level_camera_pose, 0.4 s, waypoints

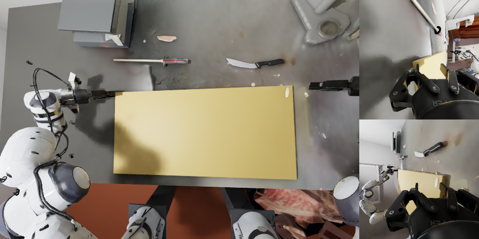R 480 722 185, -86 49 16, 51 86 9, 65. L -440 775 187, 85 50 18, 51 -86 -5, 66. Camera 833, -11 99 6, 99 11 0
R620680296414549516551586509065 L390694297585550518551414495066

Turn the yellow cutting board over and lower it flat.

R625667288416552517554584508084 L380668288583553516554416493084
